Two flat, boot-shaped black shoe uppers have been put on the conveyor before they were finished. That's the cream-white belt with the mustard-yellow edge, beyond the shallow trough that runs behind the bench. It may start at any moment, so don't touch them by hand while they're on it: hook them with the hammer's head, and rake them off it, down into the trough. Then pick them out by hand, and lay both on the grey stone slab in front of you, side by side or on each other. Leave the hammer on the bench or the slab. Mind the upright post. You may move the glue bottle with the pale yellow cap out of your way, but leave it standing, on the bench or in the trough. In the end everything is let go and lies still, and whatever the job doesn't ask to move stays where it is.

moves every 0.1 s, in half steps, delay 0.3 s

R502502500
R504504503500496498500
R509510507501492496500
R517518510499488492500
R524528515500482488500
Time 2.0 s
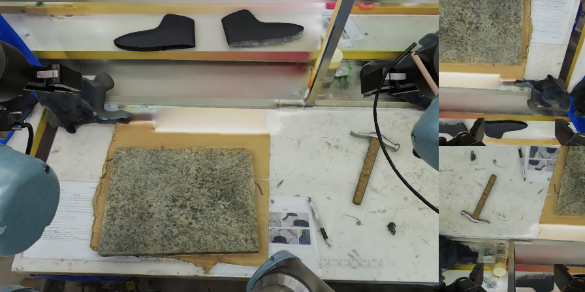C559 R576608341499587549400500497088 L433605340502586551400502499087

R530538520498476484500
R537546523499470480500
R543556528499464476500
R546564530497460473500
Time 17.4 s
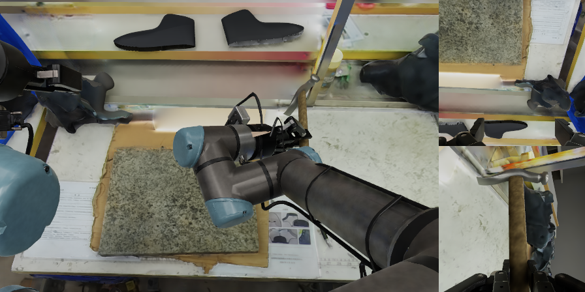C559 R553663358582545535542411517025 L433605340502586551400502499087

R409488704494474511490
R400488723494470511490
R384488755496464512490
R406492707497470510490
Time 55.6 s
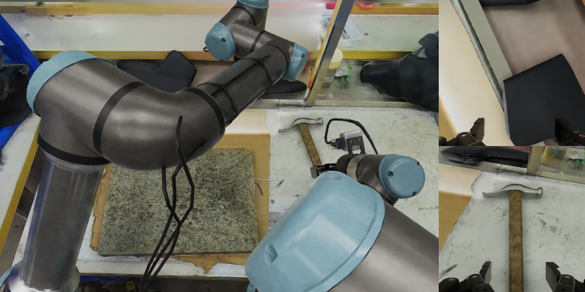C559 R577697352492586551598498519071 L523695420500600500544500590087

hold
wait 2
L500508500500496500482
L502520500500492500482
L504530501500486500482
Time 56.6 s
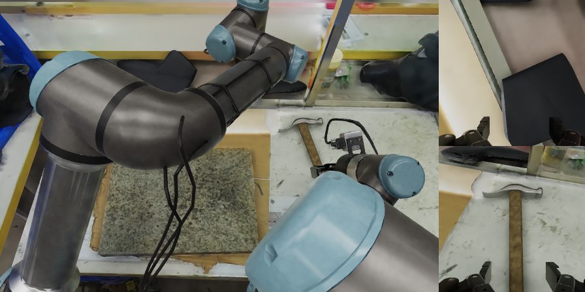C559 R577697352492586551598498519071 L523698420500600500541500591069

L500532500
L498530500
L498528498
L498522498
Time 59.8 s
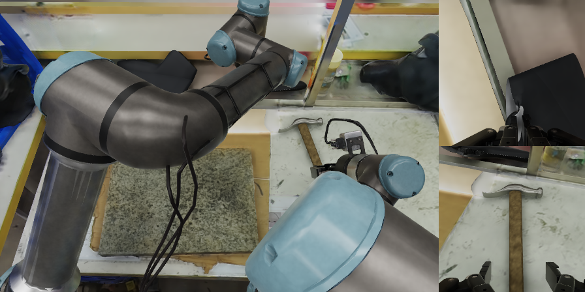C559 R577697352492586551598498519071 L524700420500600500536500593009

L479478507
L422414524
L343328540
L354336537
L290274533
L336324519
L292282503
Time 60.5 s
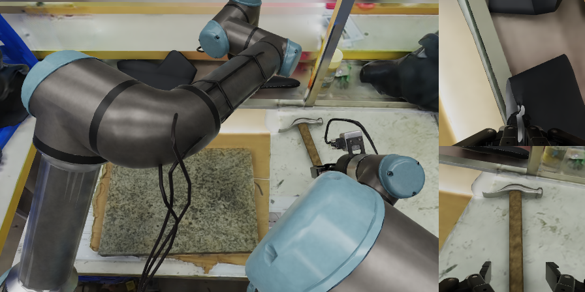C559 R577697352492586551598498519071 L513689423500600500536500593009

L341334497
L321316482
L342340477
L382380478
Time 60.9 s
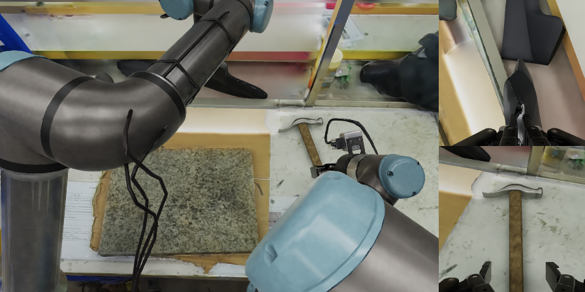C559 R577697352492586551598498519071 L491665425500600500536500593009

L421420484
L457456490
L480478495
L490488497
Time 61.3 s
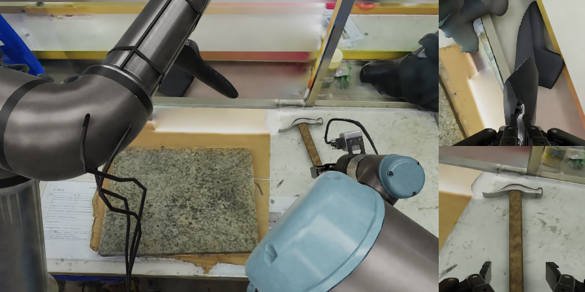C559 R577697352492586551598498519071 L475649424500600500536500593009

L496494497
L500500500
hold
L504504501
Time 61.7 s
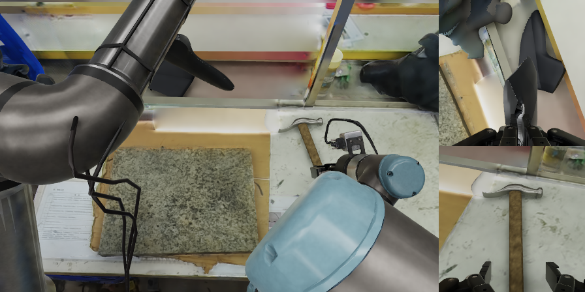C559 R577697352492586551598498519071 L471645423500600500536500593009

L504504501
L504504501
L504504501
L504504501
L502504500
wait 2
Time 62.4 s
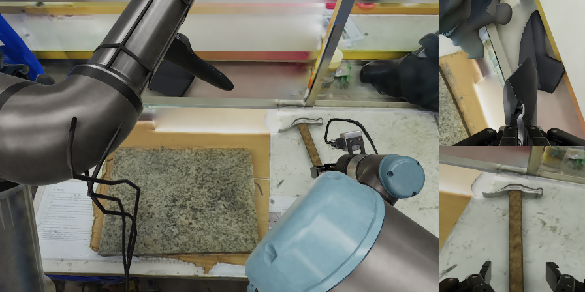C559 R577697352492586551598498519071 L471645423500600500536500593009

hold
hold
hold
hold
hold
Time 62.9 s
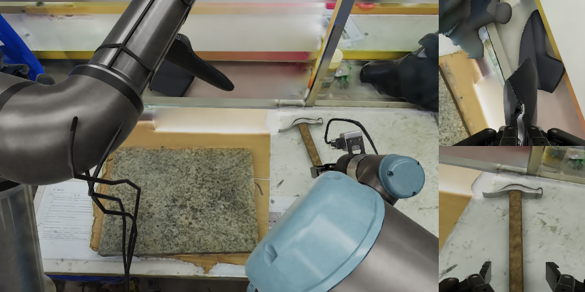C559 R577697352492586551598498519071 L471645423500600500536500593009

hold
L503498496
L512498483500498500491
L527498465
L546496440500494500491
L564494414502494500491
L578498385502492500491
L588504356502490500491
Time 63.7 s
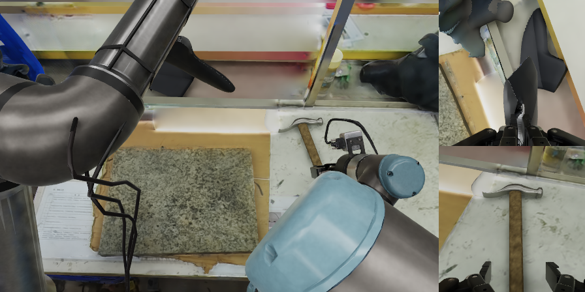C559 R577697352492586551598498519071 L472646421500600499536501593009

L589512330502490500491
L588522306500488500491
L581534285500486500491
L569548267500486500491
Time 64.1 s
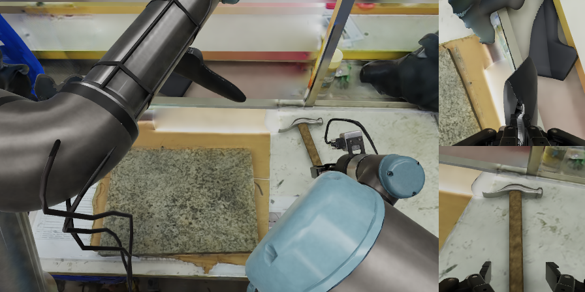C559 R577697352492586551598498519071 L481646408500600500533500594009

L553562253500486500491
L534552307502488498491
L520562303502488498491
L504576299502488498491
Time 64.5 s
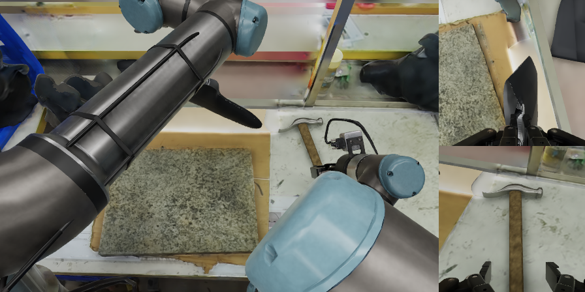C559 R577697352492586551598498519071 L491650384499600499528501596009

L492592283500486500491
L476610271500486500491
L461622273500486500491
L464598328500490500491
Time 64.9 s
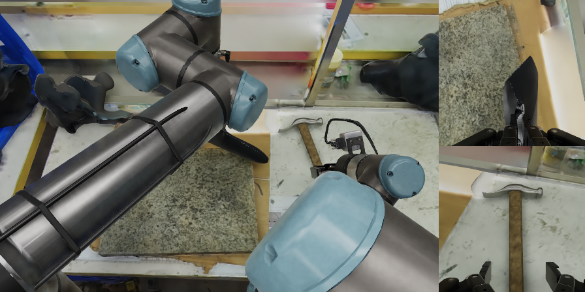C559 R577697352492586551598498519071 L494658359500600500523500597009

L455602339500490498491
L447606350500490498491
L441614353500490498491
L436618360500490498491
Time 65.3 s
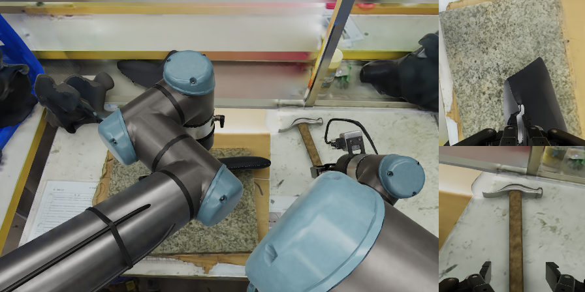C559 R577697352492586551598498519071 L490672331499600500517500599009

L436614375500490500491
L439602395500490500491
L448586417500492500491
L461564440
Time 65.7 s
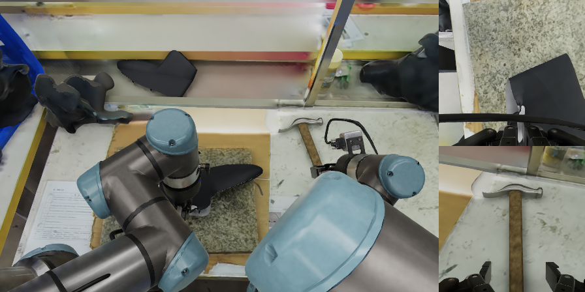C559 R577697352492586551598498519071 L483686313500600500513500599009

L477540463
L486524480
L493512489
L497506496
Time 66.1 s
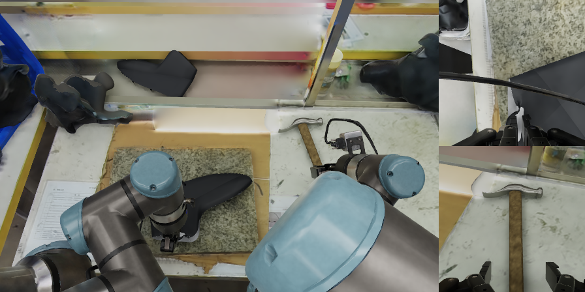C559 R577697352492586551598498519071 L477695304500600500510500600009

L498502498
hold
hold
hold
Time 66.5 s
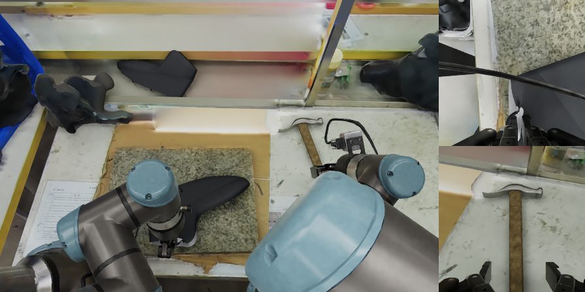C559 R577697352492586551598498519071 L476697303500600500509500600009

hold
L500500500500500500540
L500500500500500500540
L500488500500500500540
L500476500500500500540
L502464500500500500540
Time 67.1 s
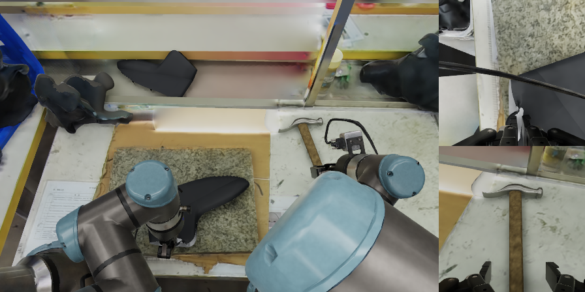C559 R577697352492586551598498519071 L476697303500600500509500600009

L504454501502500500537
L504462501502500500523
L502472502502500498521
L502484502500500498515
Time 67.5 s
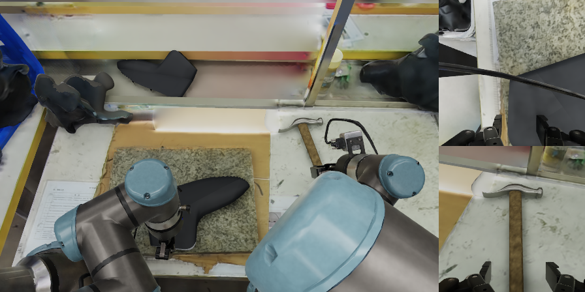C559 R577697352492586551598498519071 L476695302500600499509501600048

L502490502
L502494502
L502496502
L502496502
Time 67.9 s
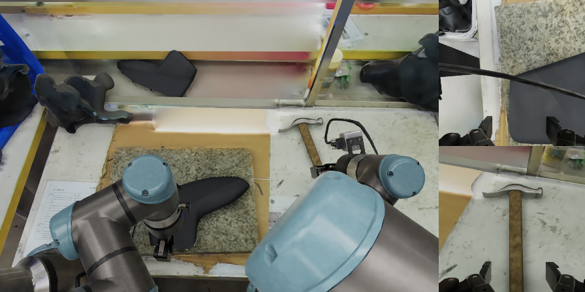C559 R577697352492586551598498519071 L476692302500600500509500600070

hold
hold
hold
hold
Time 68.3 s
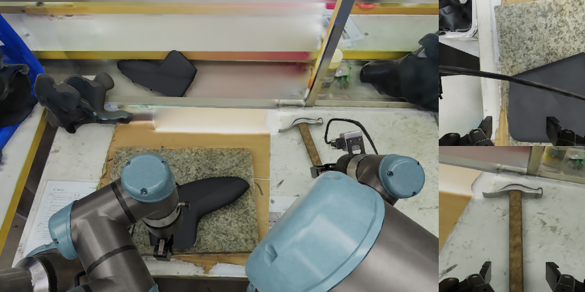C559 R577697352492586551598498519071 L476691302500600500509500600070

hold
L501498506502500502500
L511486522504504503500
L524470548505506505500
L540450582509510505500
L555432620513514508500
L570418660517518510500
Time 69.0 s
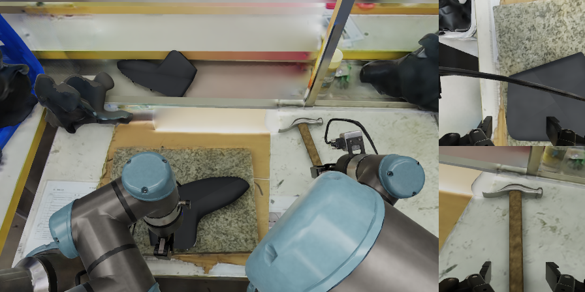C559 R577697352492586551598498519071 L477690304500600501510499600070

L580412702519522513500
L585414739520526517500
L565436696514520514500
L561448722516522516500
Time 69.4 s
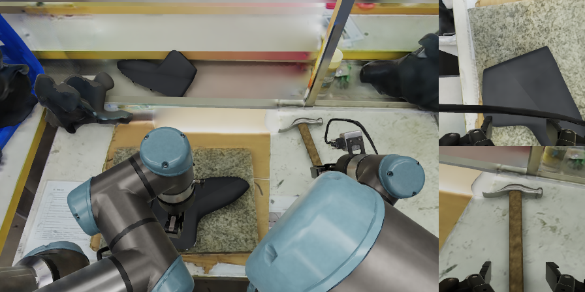C559 R577697352492586551598498519071 L483683316497600505515495599070

L556460749515524520500
L542474703512518518500
L537486739513522522500
L525502768513522524500
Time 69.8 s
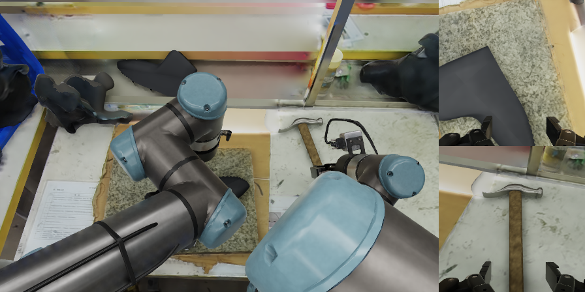C559 R577697352492586551598498519071 L492674342492599513525490596070

L518506718510518519500
L504524749509520523500
L487544767508522527500
L484540714505516523500
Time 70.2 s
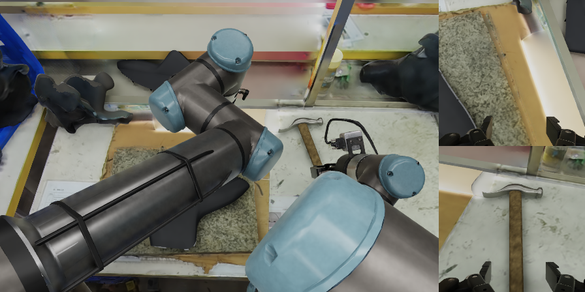C559 R577697352492586551598498519071 L497671374484597520536487593070

L467558732505518527500
L451576736504518529500
L455564686503514523500
L442578694503516525500
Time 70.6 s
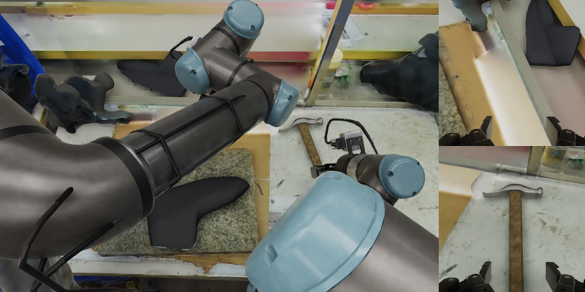C559 R577697352492586551598498519071 L497675400477594524543488589070

L429588686501514524500
L419596685499514524500
L415598670499514524500
L423588641497510522500
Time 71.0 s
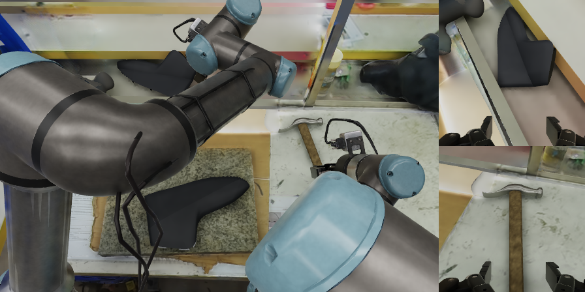C559 R577697352492586551598498519071 L491683424469591527550491586070

L438568603498508516500
L459546565499506510500
L475528537499504506500
L487514519
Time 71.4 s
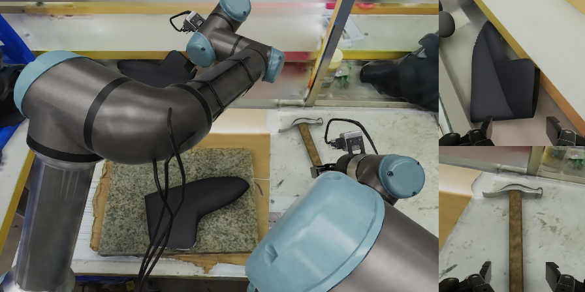C559 R577697352492586551598498519071 L481695447461587529556497583070

L493508509
L497504504
hold
hold
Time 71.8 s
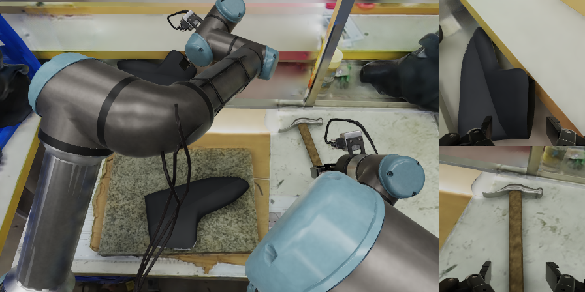C559 R577697352492586551598498519071 L478698451460587529557499582070

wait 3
L497508504500498500490
L493518507500498500490
L490526511500498500490
L488532515
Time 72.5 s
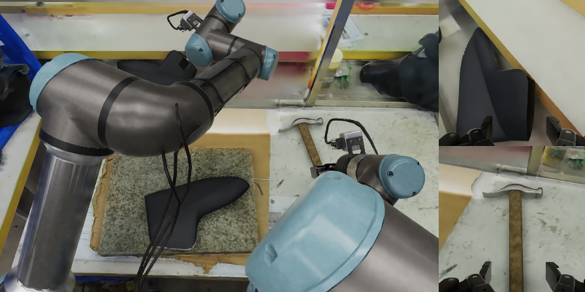C559 R577697352492586551598498519071 L478698451459587529557499582070

L486534514
L486534514
L489528511
L489526509
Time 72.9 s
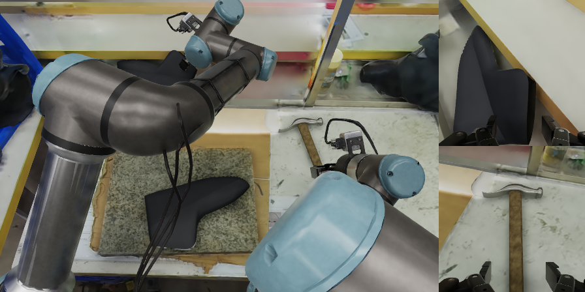C559 R577697352492586551598498519071 L477701452459587529557499582060

L491524507
L491522507
L493518505500502500460
L493514505500502500460
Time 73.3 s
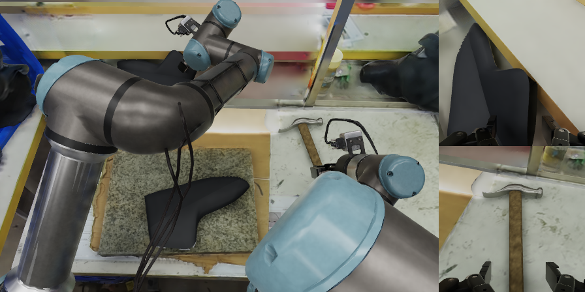C559 R577697352492586551598498519071 L476704454459586529557499582060

L496508503500500500460
L498506502
L498504500500500500460
L498502500500500500466
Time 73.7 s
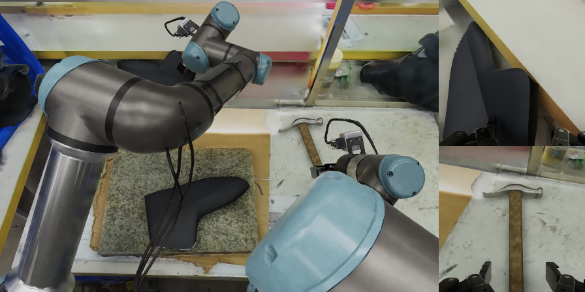C559 R577697352492586551598498519071 L475707455459586529557499582049

L498502500500500500476
L500502500500500500476
L500502498500500500477
hold
